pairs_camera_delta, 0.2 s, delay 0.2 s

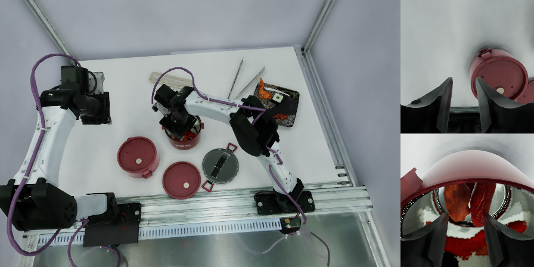R -68 -2 948, -19 33 92, 59 -72 38, 50. L -326 -46 806, 0 -2 100, 100 -5 0, 34. Camera 888, -2 -46 -89

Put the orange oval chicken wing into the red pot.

R: position x=-2 y=-29 z=-38 rotation rx=+1.9 ry=-0.8 rz=+1.5 grip=-1 | L: grip=-1
